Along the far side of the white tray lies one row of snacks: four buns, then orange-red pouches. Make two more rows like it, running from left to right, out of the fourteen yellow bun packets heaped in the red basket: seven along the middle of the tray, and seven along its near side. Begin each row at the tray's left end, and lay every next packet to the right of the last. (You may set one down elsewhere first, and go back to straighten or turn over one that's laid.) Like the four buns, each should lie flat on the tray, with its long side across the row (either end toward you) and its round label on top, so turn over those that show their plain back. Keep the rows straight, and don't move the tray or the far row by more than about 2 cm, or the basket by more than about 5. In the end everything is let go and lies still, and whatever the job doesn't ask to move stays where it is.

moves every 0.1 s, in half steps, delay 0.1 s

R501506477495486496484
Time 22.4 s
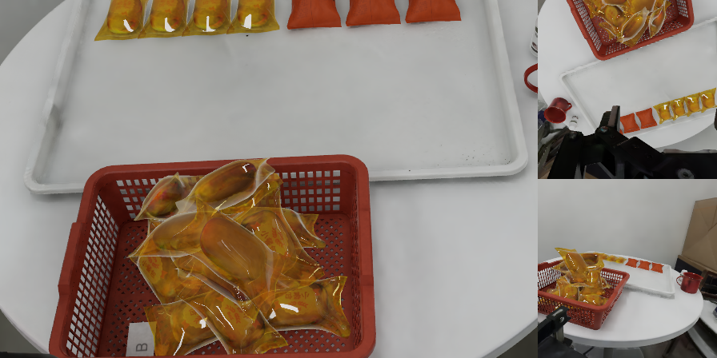C550 R463585396505598522408496540089e446518262

R500510453489470491484
R501528433483448486487
R503540422478432482500
R505564429474422481500
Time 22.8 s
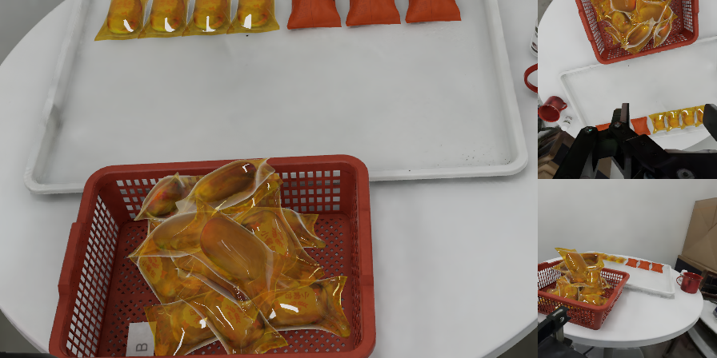C550 R462588392506598517403501525072e447518261

R505586441473416483500
R505604457472414484500
R506614468470412486500
R505620481471412489500
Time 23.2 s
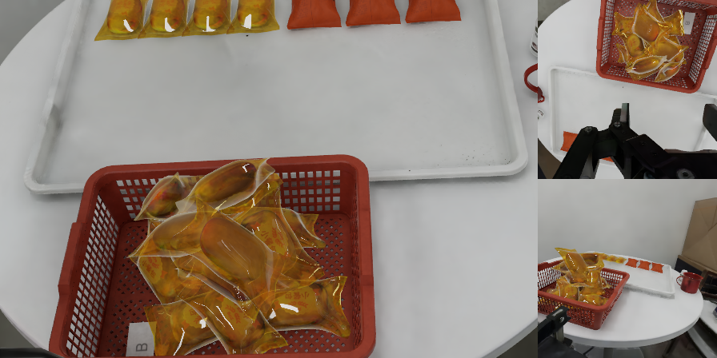C550 R462600384509599506402510485072e449518261

R506624489469412490500
R507626495468412494500
R507628498469412497500
R506630499466412500500
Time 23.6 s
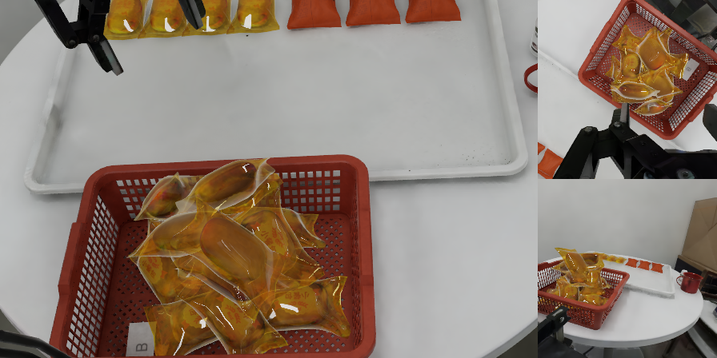C550 R462618380513599494418508443072e452516270

R507632501467412502500
R508634499466414503500
R510638498466416506500
R511626496471430507500
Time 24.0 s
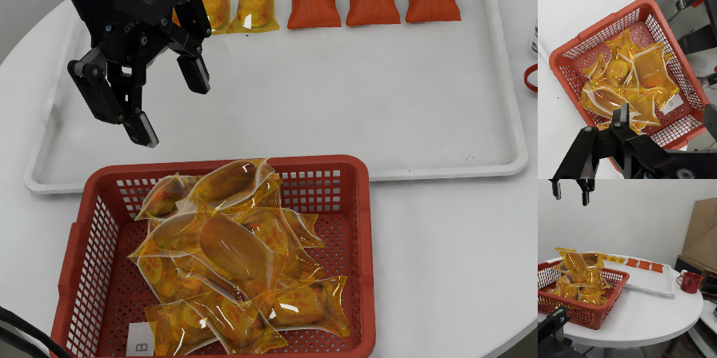C550 R463638379517597483449494414072e454515285

R513614497476444506500
R512574502486466504500
R509538508496480502500
R508508512500488500500
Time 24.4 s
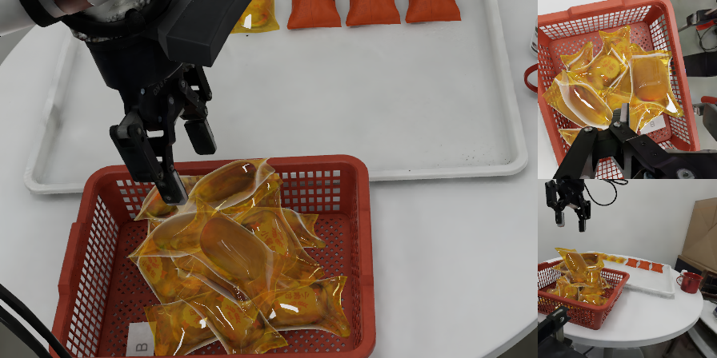C550 R463655376518595475472481406072e454516299

R507492514503492500500
R507488514503494500500
R507490514503494500500
R505492509
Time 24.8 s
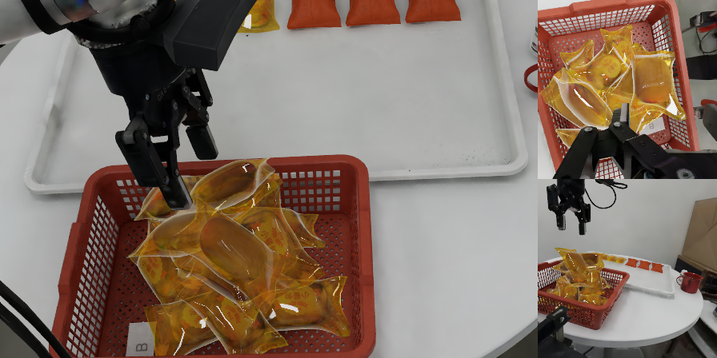C550 R464656377519595475475480405072e454517301

R503494505
R502496501
hold
hold
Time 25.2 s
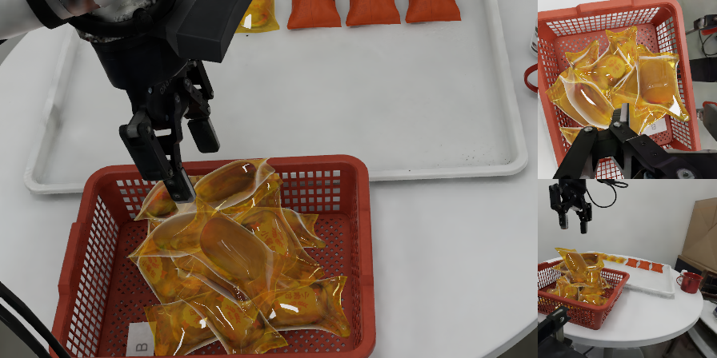C550 R464655378519595477477481405072e454517301

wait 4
R498502496
R503530490498502499500
R508560484
R511570483498502496500
R514588480498504496500
R515598482498506496500
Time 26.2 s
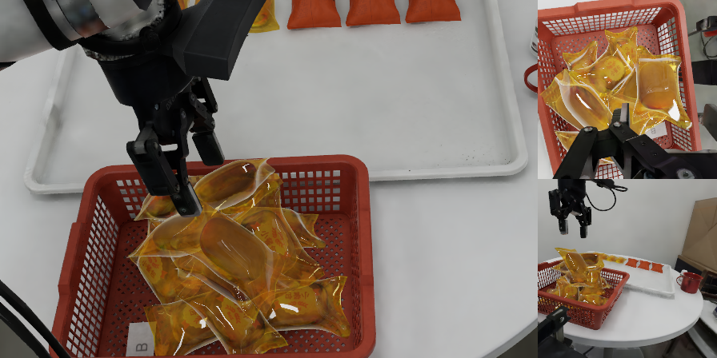C550 R465660376520595477478482404072e454517303

R516596484498508496500
R518596484498508496500
R518594484498508496500
R516574487498508499500
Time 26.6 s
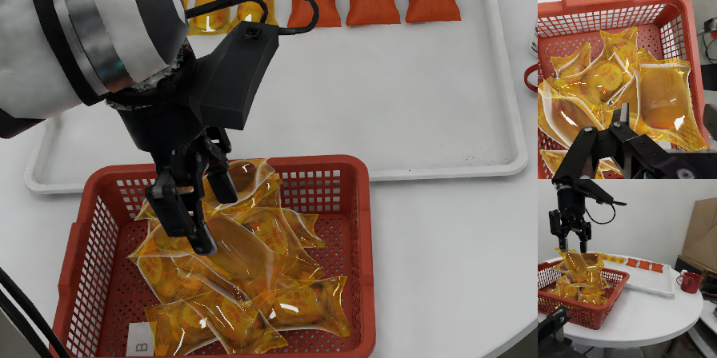C550 R467671373521595477478481404072e454520311

R512558492498508499500
R508534496498506499460
R506520499501506498460
R504510501501506498460
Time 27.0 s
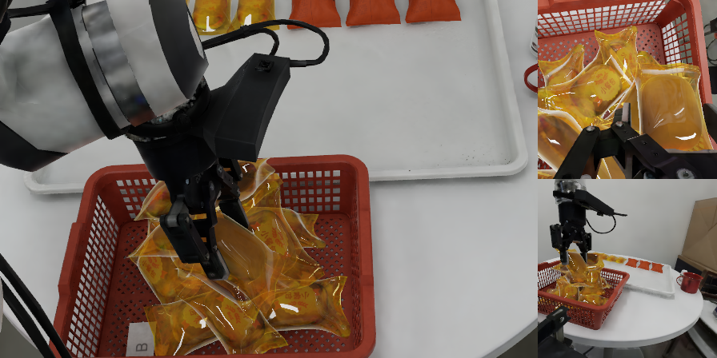C550 R469678372521595475477480405065e455522317

R503508500501506498460
R504508498501506498460
R503506497501506498460
R503504497501506498460
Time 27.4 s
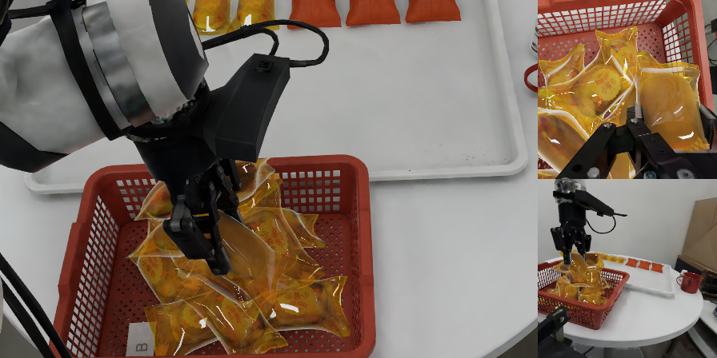C550 R469678372521595476477480405049e455522317

R503504497501506498460
R502502494501506498490
R502502494501506498490
R501500493501506498490
R501500493501506498490
R501486490501506498490
R499474486501506498490
R498454490501506498490
R498440493500506497490
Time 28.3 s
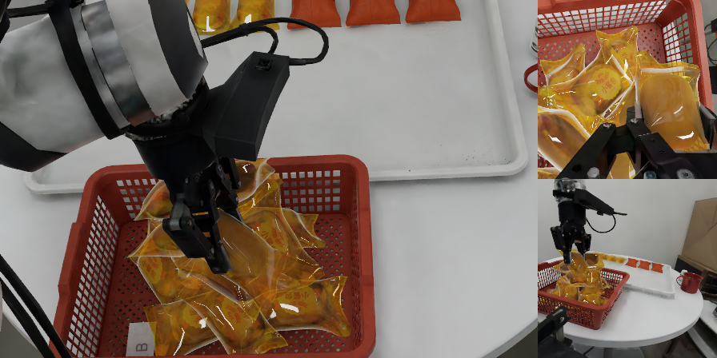C550 R469677372521595476477481404050e455522315

R497426497498506499490
R493420502498506499490
R491438498497506500490
R491460495496506502490
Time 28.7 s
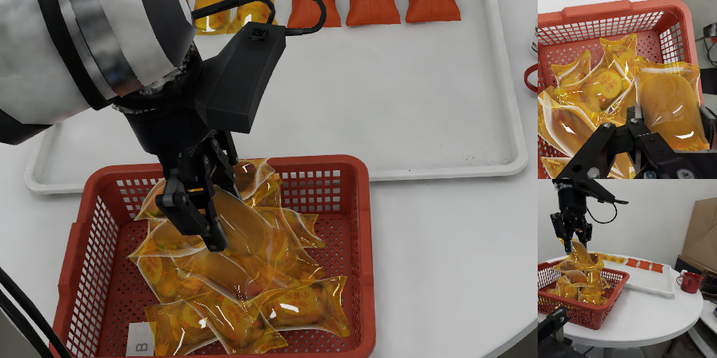C550 R469668373523595478476483404050e455519308

R491480492495504503490
R491494492495504503490
R491500492495504503490
R491500492495504503490
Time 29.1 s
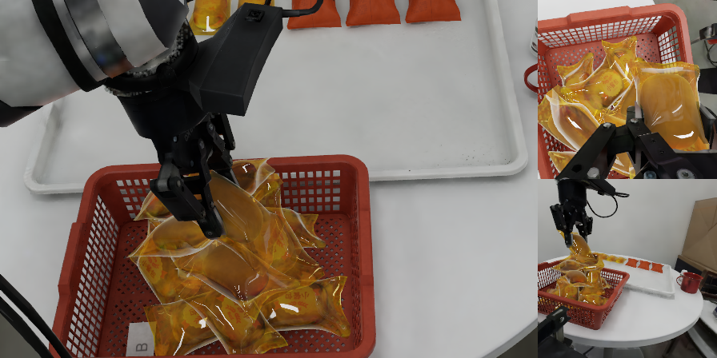C550 R469665373523595478476483404050e455518304

R492500494496504502490
hold
hold
R505498504
